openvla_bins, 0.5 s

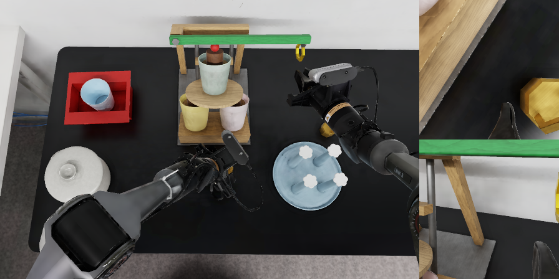R 212 -146 735, -31 -69 66, 95 -23 21, 15. L 33 74 829, 30 7 95, 54 81 -23, 53. Camera 859, 0 -28 -96

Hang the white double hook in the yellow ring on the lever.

145 133 144 102 128 164 74 94 123 91 128 125 101 137
